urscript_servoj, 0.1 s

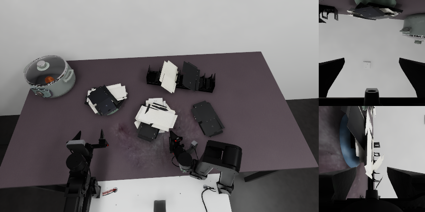R joints 63 103 13 81 46 100, 247 -70 93, 93 33 -15, 17 -2 99, 59. L joints -2 4 9 -10 -1 -5, 243 319 183, 99 0 -14, -1 100 -9, 106. Camera -97 -3 986, 51 -1 -86, -3 -100 -1
servoj([1.1024, 1.7917, 0.2302, 1.4172, 0.8112, 1.7408]) # right
rq_move(113) # right
servoj([-0.0291, 0.0711, 0.1496, -0.1758, -0.0124, -0.0840]) # left
rq_move(0) # left

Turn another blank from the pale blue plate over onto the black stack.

servoj([1.1176, 1.8458, 0.2478, 1.4602, 0.8377, 1.7374]) # right
rq_move(112) # right
